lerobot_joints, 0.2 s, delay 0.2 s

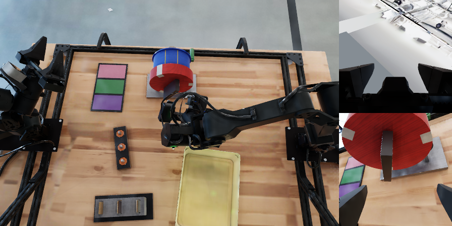R joints 7 112 79 -36 51 96, 79 -25 139, 74 32 -59, 4 -90 -43, 80. L joints 25 1 1 32 -27 1, 152 320 326, 73 -50 47, 64 73 -23, 80. Camera -232 -10 863, 37 3 -93, 4 -100 -1
{"right_j1.pos": 7.4, "right_j2.pos": 112.2, "right_j3.pos": 79.3, "right_j4.pos": -36.0, "right_j5.pos": 51.1, "right_j6.pos": 96.1, "right_grip.pos": 100, "left_j1.pos": 25.2, "left_j2.pos": 0.6, "left_j3.pos": 1.3, "left_j4.pos": 31.8, "left_j5.pos": -27.1, "left_j6.pos": 0.9, "left_grip.pos": 100}

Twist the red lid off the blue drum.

{"right_j1.pos": 9.6, "right_j2.pos": 118.3, "right_j3.pos": 84.4, "right_j4.pos": -36.4, "right_j5.pos": 53.8, "right_j6.pos": 101.1, "right_grip.pos": 100, "left_j1.pos": 25.2, "left_j2.pos": 0.6, "left_j3.pos": 1.3, "left_j4.pos": 31.8, "left_j5.pos": -27.1, "left_j6.pos": 0.9, "left_grip.pos": 100}
